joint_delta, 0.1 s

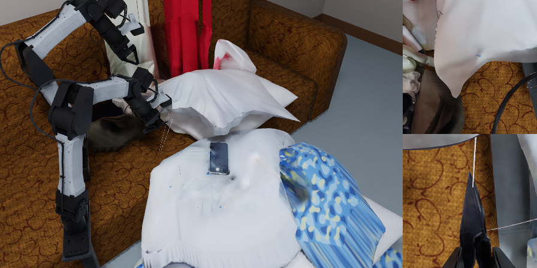R joints 51 107 83 -43 12 24, 306 141 255, 40 16 -90, 40 -92 1, 19. L joints 28 77 99 -83 7 11, 256 293 465, 48 13 -87, 27 -96 1, 98. Camera 219 -908 1144, 18 72 -67, 97 -24 0

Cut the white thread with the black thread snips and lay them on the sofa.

R501498497501500503497
